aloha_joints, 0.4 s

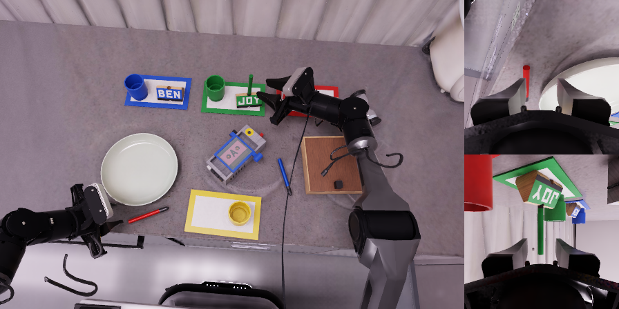R joints 3 137 -114 79 55 -98, 582 -95 109, 48 81 -34, -86 51 0, 39. L joints 13 75 -41 -33 53 92, 251 256 53, 30 -38 -87, 87 48 8, 35. Camera 152 -26 762, 35 1 -94, 5 -100 1
[0.218, 1.314, -0.708, -0.569, 0.932, 1.612, 0.41, 0.052, 2.384, -1.995, 1.382, 0.961, -1.710, 0.46]

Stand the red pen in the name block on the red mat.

[0.184, 1.371, -0.722, -0.608, 0.998, 1.656, 0.42, 0.052, 2.384, -1.995, 1.382, 0.961, -1.710, 0.47]
